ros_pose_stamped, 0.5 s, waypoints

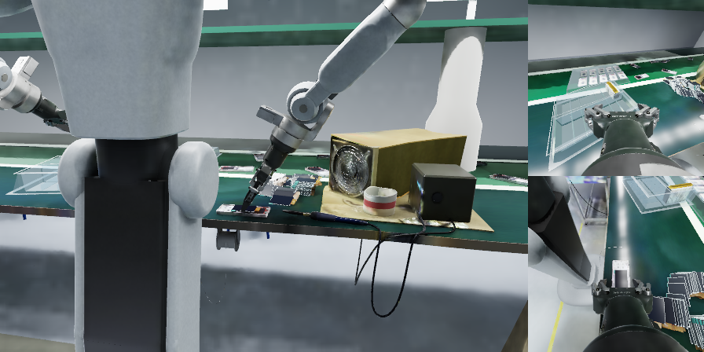R 228 -149 27, 0 50 -87, 100 0 0, 77. L 306 337 184, 80 -22 -55, -26 -97 1, 102. Camera -615 -354 323, 95 18 -25, 19 -98 0
right_pose: {position: {x: 0.2284, y: -0.1492, z: 0.0274}, orientation: {x: -0.682, y: -0.684, z: -0.182, w: 0.184}}
right_gripper: {position: 0.0775}
left_pose: {position: {x: 0.3062, y: 0.3371, z: 0.1837}, orientation: {x: 0.874, y: -0.112, z: 0.469, w: 0.064}}
left_gripper: {position: 0.1018}

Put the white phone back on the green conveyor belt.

right_pose: {position: {x: 0.2314, y: -0.1445, z: 0.0136}, orientation: {x: -0.682, y: -0.684, z: -0.185, w: 0.182}}
right_gripper: {position: 0.0456}
